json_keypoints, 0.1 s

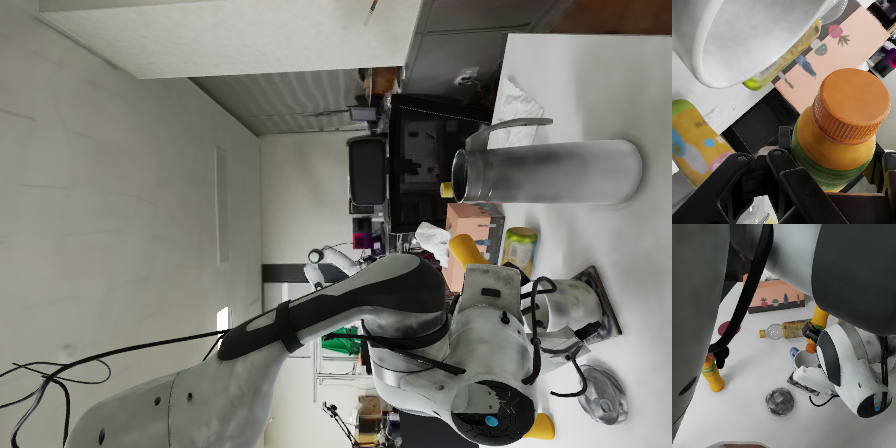R 548 -171 157, 87 35 -34, -3 73 68, 47. Camera 102 -614 386, 81 58 7, 5 6 -100
{"arm": {"points": [443.3, -213.1, 197.6, 548.9, -195.5, 133.8, 546.8, -146.1, 179.5]}}

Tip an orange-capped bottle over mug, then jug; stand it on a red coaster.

{"arm": {"points": [442.8, -211.2, 199.0, 547.6, -178.4, 148.7, 546.7, -158.4, 167.2]}}
